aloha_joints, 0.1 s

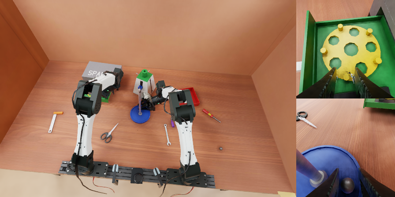R joints 18 141 95 -37 -62 -80, 394 28 27, -20 86 -47, 98 22 -3, 28. L joints -10 132 98 -53 -45 -85, 456 299 58, 14 69 -71, 98 -21 -2, 26. Camera -132 -47 920, 55 3 -83, 9 -100 2
[-0.172, 2.310, 1.711, -0.924, -0.778, -1.480, 0.28, 0.312, 2.463, 1.665, -0.648, -1.082, -1.404, 0.30]

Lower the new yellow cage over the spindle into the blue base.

[-0.172, 2.310, 1.711, -0.924, -0.778, -1.480, 0.27, 0.317, 2.475, 1.684, -0.641, -1.067, -1.394, 0.31]
